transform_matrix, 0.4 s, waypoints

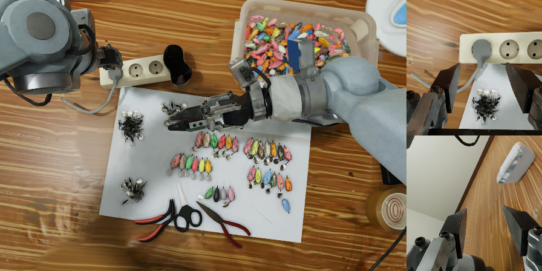R 376 30 234, -22 98 -5, 47 6 -88, 40. L 505 181 128, 21 3 -98, 16 -99 1, 49. Camera 304 -3 748, 10 -3 -99, 0 -100 3
right matrix: 0.855 0.472 -0.216 0.376 0.215 0.056 0.975 0.030 0.473 -0.880 -0.053 0.234; gripper: 0.040
left matrix: 0.965 0.164 0.206 0.505 0.162 -0.986 0.029 0.181 0.208 0.005 -0.978 0.128; gripper: 0.049

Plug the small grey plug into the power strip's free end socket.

right matrix: 0.855 0.473 -0.215 0.376 0.215 0.055 0.975 0.030 0.473 -0.879 -0.054 0.234
left matrix: 0.965 0.165 0.202 0.503 0.162 -0.986 0.030 0.182 0.205 0.004 -0.979 0.128; gripper: 0.050
